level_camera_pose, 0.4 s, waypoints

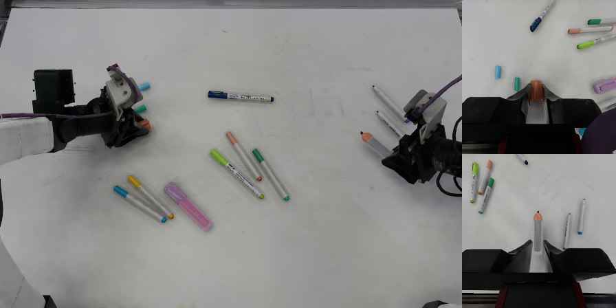R 306 737 325, -59 60 54, 70 5 71, 22. L -192 774 411, 77 51 39, 46 -1 -89, 25. Camera 802, -1 91 41, 100 1 0
R577684331441560554570505571022 L452693353577551539546499411025

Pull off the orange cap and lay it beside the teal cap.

R587689332452560565581501559000 L451695352575552541548499412000
